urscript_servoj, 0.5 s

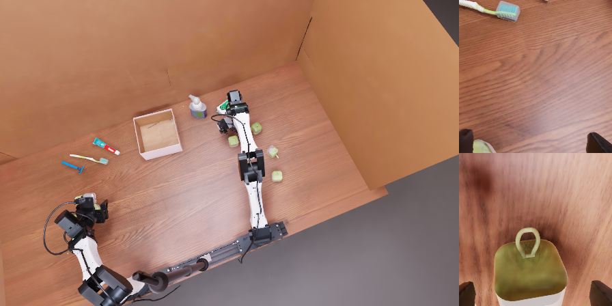R joints -10 147 134 -64 3 -110, 534 -363 58, 20 -10 -98, 97 16 18, 66. L joints 26 89 51 -15 32 34, 377 330 137, 69 -26 -67, -35 -94 1, 65. Camera 3 -113 1429, 28 -11 -95, -37 -93 0
servoj([-0.1773, 2.5673, 2.3353, -1.1225, 0.0520, -1.9228]) # right
rq_move(71) # right
servoj([0.4463, 1.5539, 0.8892, -0.2643, 0.5519, 0.6010]) # left
rq_move(72) # left

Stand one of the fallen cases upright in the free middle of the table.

servoj([-0.1817, 2.5996, 2.3008, -1.0607, 0.0513, -1.9097]) # right
rq_move(74) # right
servoj([0.4463, 1.5539, 0.8892, -0.2622, 0.5519, 0.6010]) # left
rq_move(70) # left
